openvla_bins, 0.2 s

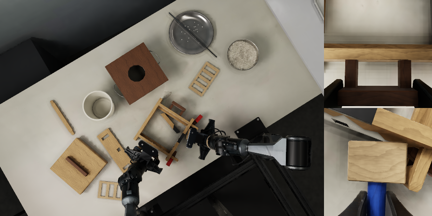R 160 121 1283, -23 -5 97, 26 -96 2, 16. L -54 184 1257, 25 -27 93, 84 53 -7, 64. Camera 1331, 0 -10 -100

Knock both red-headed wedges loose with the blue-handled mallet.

128 128 128 128 128 128 2 126 131 128 127 129 128 136
